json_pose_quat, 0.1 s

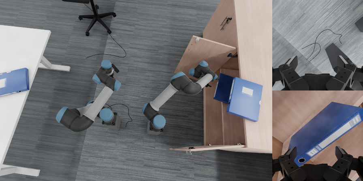R 516 -815 542, -18 -93 -33, -71 36 -61, 85. L 326 249 753, -4 0 -100, -67 -74 2, 85. Camera -249 -66 2183, 33 4 -94, 13 -99 0
{"right": {"position": [0.516, -0.815, 0.542], "rotation": [0.295, 0.270, -0.769, 0.499], "gripper": 0.085}, "left": {"position": [0.326, 0.249, 0.753], "rotation": [0.005, 0.932, -0.362, -0.017], "gripper": 0.085}}

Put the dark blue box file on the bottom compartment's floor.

{"right": {"position": [0.515, -0.823, 0.531], "rotation": [0.231, 0.153, -0.765, 0.581]}}
